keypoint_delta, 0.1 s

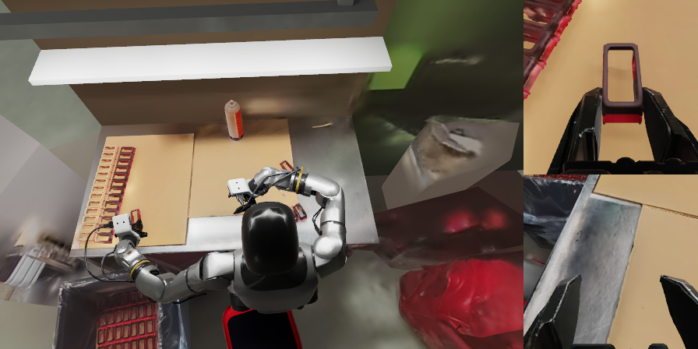R -108 951 383, -68 69 -24, -33 1 95, 59. L -463 1031 347, -19 57 80, 97 -3 25, 27. Camera 1068, -1 89 46, 100 1 0

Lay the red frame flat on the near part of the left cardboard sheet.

R500500500501500496498500504 L501508498472506490525504504
